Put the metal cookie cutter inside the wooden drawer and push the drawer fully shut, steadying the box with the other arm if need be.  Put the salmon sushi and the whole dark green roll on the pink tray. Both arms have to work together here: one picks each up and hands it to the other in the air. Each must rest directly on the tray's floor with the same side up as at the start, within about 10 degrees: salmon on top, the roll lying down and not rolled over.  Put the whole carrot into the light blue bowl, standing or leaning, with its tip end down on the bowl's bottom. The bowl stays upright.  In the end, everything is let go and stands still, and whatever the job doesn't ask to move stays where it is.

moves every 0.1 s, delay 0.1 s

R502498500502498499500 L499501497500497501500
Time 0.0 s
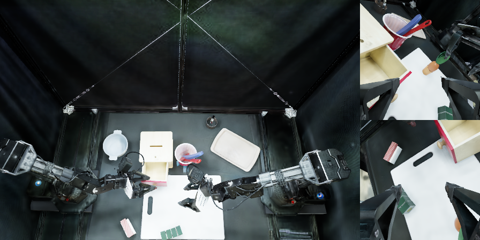C564 R506766294424565502536538585063 L477770311590540519458560568064

R503496499504496498500 L498502495499494503500
R505492499506494497500 L497501489499489505500
R506485498506493497500 L498499486497485506500
R506479498507491497500 L498499481496482507500
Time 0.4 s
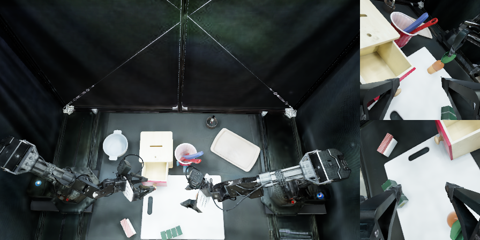C564 R509768294429570503531529591063 L475771308584546528448557563064

R505477498506489497500 L497500479496480507500
R505477499506487498500 L495500477496480508500
R505477501505488499500 L495501476497480508500
R504477504504488500500 L494502475496480509500
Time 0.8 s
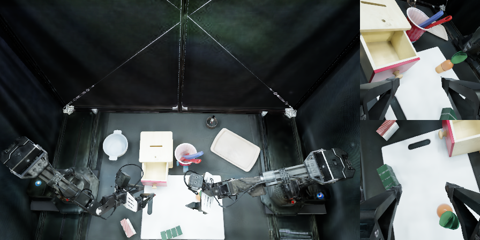C564 R513765292434575498515516597063 L472773301570556545428553546064

R504478504503486501500 L494502473496480509500
R504480505502485502500 L494502471496480509500
R503480505501486504500 L494502470496480509500
R502481505500486506500 L493503468496480509500
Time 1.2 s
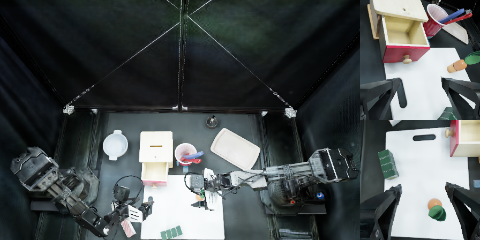C564 R517762293437577487491510599063 L469776290546566560412543521064

R502482505499486506500 L492504467496481509500
R503484505498486507500 L492505466496481509500
R503486506497486507500 L492506467496481509500
R504489505497486507500 L491507466495480509500
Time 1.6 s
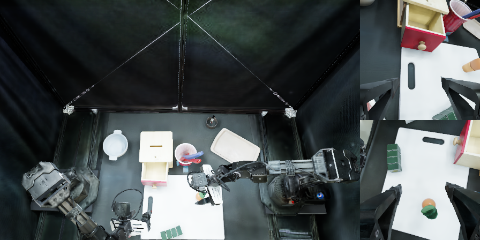C564 R519759294437573474469508595063 L465779279522572566405531498064

R505491505497486508500 L490508466495480509500
R505492504497486508500 L490509465495480509500
R504493504496486508500 L489510465496481509500
R503495504497487508500 L488513468496481510500
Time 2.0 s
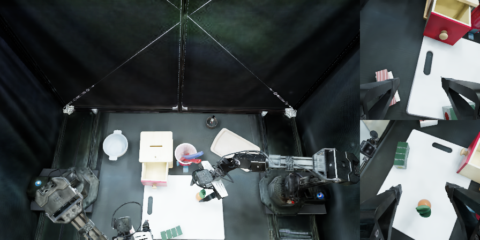C564 R521758294437567461451505587063 L461784269499575566405520476064

R503497504497488508500 L488514472496482509500
R502497503497492505500 L493507480496487506500
R501498503497494504500 L495507486496489505500
R500497503498494504500 L496507489496489504500
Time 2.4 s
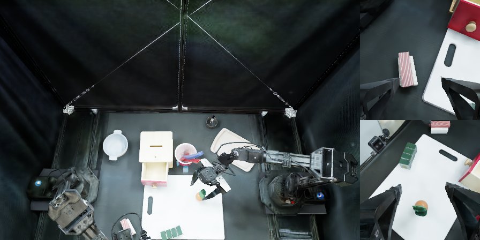C564 R523758295439562451438502579063 L456790261479575563409509459064

R500497504498495505500 L496507491497489504500
R499497503498496504500 L497505492497491503500
R499497503498498503500 L500501494497494501500
R499496503498498503500 L501500495498495501500
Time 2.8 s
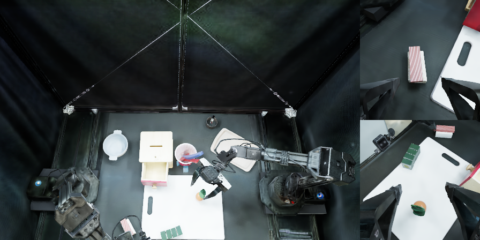C564 R523758295440560447433500575063 L454794258470574560412503452064

R499497504498498503500 L501500495498495500500
R499497504498498503500 L501500496498494500500
R498496503498498503500 L501500496497494501500
R498496503499498503500 L501501496497494501500
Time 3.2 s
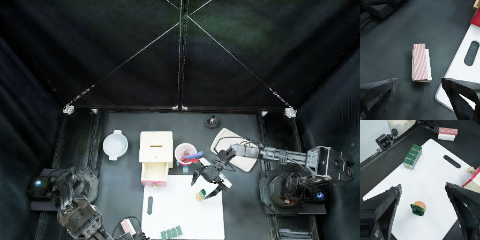C564 R524758295441558444430498572063 L452797258464573558415501447064

R498496504 L502498497497495500500
R497496504 L503495497498497499500
R497495503 L505494498498498498500
R497495503 L505493498498499498500
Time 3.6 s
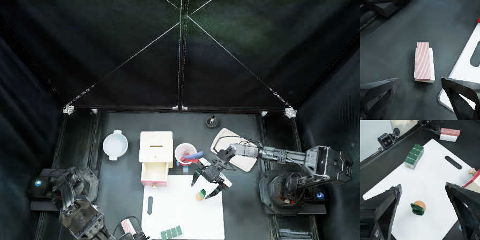C564 R524758295442558443429498571063 L452797257462573557416499446064

R497495503 L504493497498499498500
R497496503 L505493497498499497500
R498496502 L504494498498499498500
R498496501 L503494498
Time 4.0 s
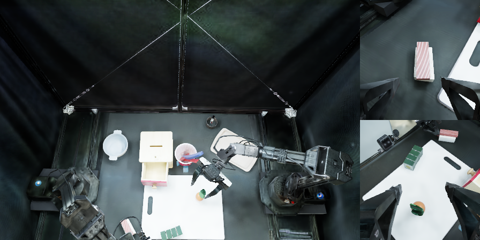C564 R524757296441557443430498571063 L453797257462573557416500445064

R498498501 L503495498
L501496499
L500498500
hold
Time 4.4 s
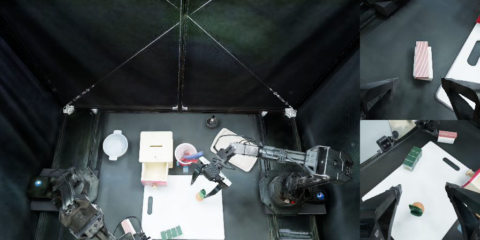C564 R523757296440557443430498572063 L453796257463574556417500445064

hold
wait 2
L497506504
L494510508
L490516513
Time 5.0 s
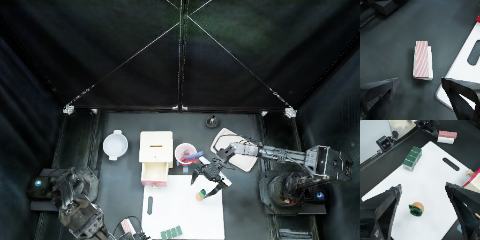C564 R523757296440557443430498572063 L453797257463575555416500445064

L488519516
L488519516501499501500
L490517514
L493512511
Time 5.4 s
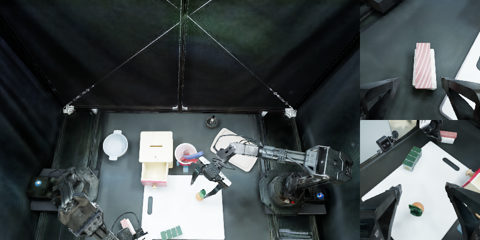C564 R523757296440557443430498572063 L449803262463575555417500444064

L494509508
L496505506501500500460
L497503504501500500460
L498501503501500500473
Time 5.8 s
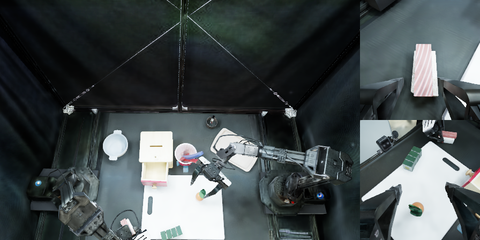C564 R523757296440557443430498572063 L448805263463575555417500444037

L498501503501500501487
L497501503501500501487
L498501503501500501487
L498492502
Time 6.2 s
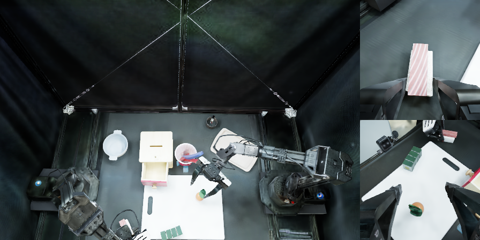C564 R523757296440557443430498572063 L448805264463575555417500444037

L499483501
L499477501
L500475500
L500483500
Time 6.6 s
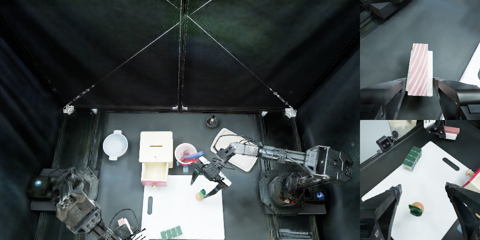C564 R523757296440557443430498572063 L447798264462574556418500443037

L502491498
L502497498
L503498498
L503499497
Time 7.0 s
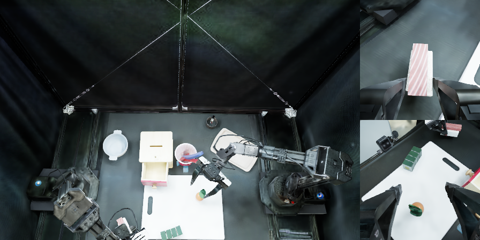C564 R523757296440557443430498572063 L447797264462574556418500443037

L503498497
L502498498
L502499499
hold
hold
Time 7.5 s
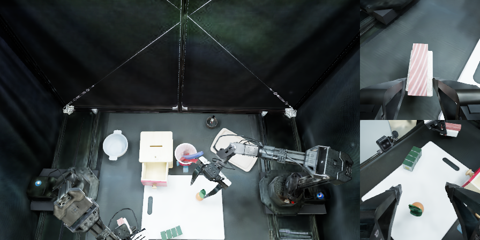C564 R523757296440557443430498572063 L448797264462574555417500444037

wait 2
L506496502500505500490
L511493504500509500490
L519489507500515499490
L524486509500519499490
L528484510500521499490
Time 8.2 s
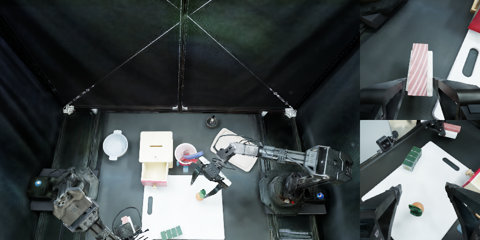C564 R523757296440557443430498572063 L453793266471575560409499458037

L531483510500521499490
L533483511501521499490
L534484512501521499490
L535483512500522498490
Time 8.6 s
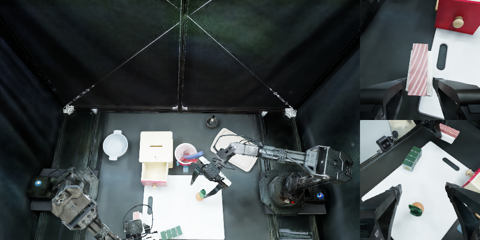C564 R523757296440557443430498572063 L466787271490574566401497488037

L537484513500521498490
L538483513500521498490
L538483513500521498490
L539482512500522498490
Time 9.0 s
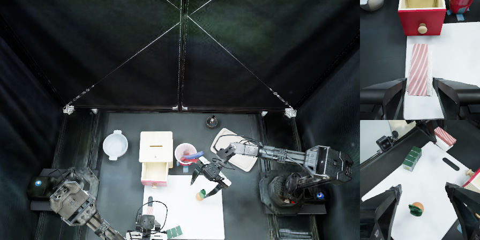C564 R523757296440557443430498572063 L477783275505575566401497511037

L539481512500522498490
L539481512500522497490
L539480512500521498490
L538480512500522498490
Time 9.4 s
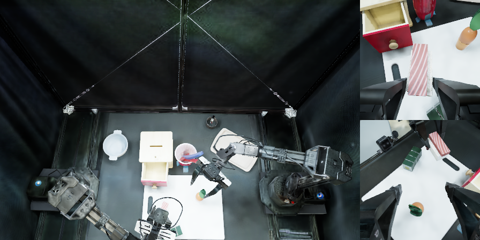C564 R523757296440557443430498572063 L491776281524576561409496541037

L536480512499520498490
L526484508499514497490
L526484507500515497490
L530481508500519498490
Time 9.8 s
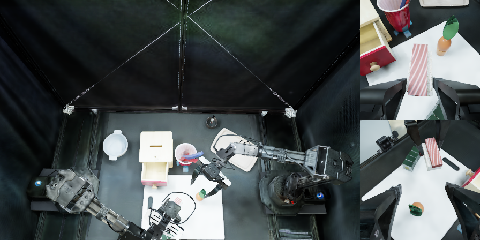C564 R523757296440557443430498572063 L499772284534576555417497556036

L529480508500518498490
L526481509499514497490
L517487504499508497490
L510492499499504497490
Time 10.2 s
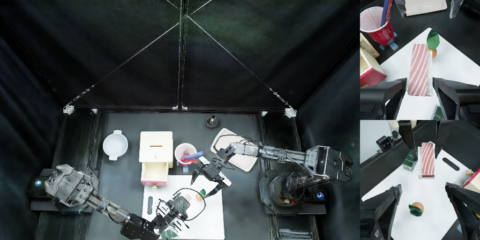C564 R523757296440557443430498572063 L508767287543576548428497570036

L505495497
L503496498
L503496497
L503496497
L503497497
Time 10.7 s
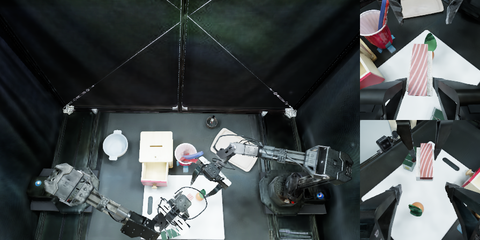C564 R523757296440557443430498572063 L508767287544576547429498570036

L502497498
hold
hold
hold
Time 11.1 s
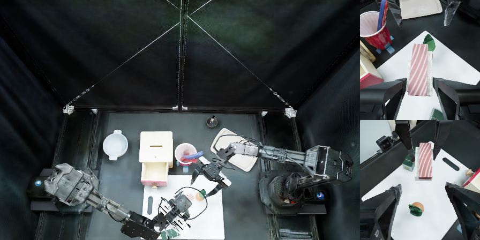C564 R523757296440557443430498572063 L509766287545576547429499570036

hold
R495505497
R490511495499502500500
R483516489
R479521483500502500500
R480520480
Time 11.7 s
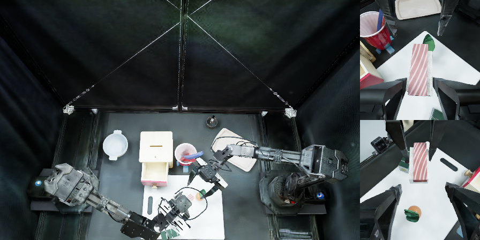C564 R517763294438556445433498574063 L509766287545576547429499570036

R482518480
R487512485
R491506489
R495502493500499500460
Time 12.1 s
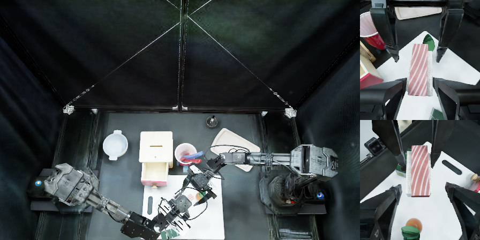C564 R513767290438557446433498575063 L509766287545576547429499570036

R497500494500499500460
R499498496500499501473
R497498501500500501487
R498497500500500501487
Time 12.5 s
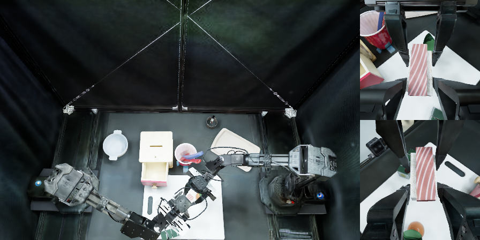C564 R513768288439557445432499573036 L508766287545576547429498570036

R497497500500500501487
R498498500 L502500501500501500517
R498498501 L502500501500501500517
R498498501 L501501501500500500512
hold
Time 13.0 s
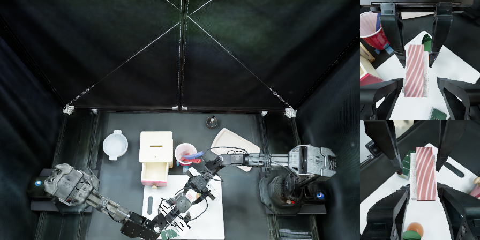C564 R513767288439556445432498573036 L509766287546576546430499571052

hold
hold
hold
R504496504 L498498499500500500512
R510493507 L496495497500500500512
